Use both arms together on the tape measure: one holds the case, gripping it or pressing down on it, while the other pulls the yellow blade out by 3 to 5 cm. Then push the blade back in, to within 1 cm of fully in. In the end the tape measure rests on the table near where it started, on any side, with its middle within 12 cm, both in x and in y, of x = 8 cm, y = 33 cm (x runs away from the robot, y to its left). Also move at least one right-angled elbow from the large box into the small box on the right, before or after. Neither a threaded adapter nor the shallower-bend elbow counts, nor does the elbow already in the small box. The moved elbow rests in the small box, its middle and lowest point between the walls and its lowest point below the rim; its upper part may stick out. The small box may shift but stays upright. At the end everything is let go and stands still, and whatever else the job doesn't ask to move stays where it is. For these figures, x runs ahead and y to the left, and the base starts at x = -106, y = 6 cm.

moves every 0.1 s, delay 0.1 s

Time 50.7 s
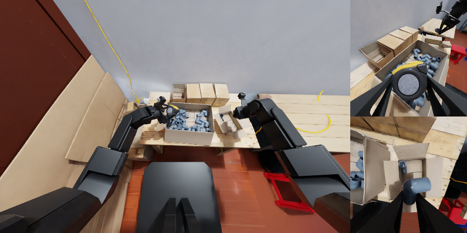C560 R592633327495597525598500518025e613586238 L493622330577543546553496415067e421603240

R505496498 L507493502
R499497499 L505492501
R500497499 L505491501
R500497499 L505492501
R500497499 L505492501
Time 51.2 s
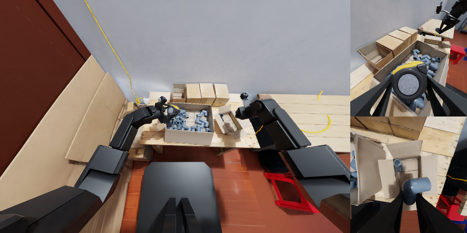C560 R594633326497597525599499516025e615585238 L494622330578543546552496415067e422603241

R500497499 L504493501
R501497500 L502495501
R500496501 L501496500
R500496501 L501496500
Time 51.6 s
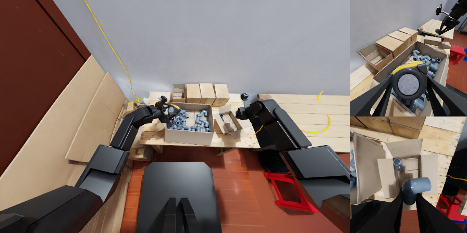C560 R595634326497597525599499516025e616585237 L495622331578542546552496415067e422603242

R499497501 L501497500
R500498501 L501496500
L501497500
L501498500
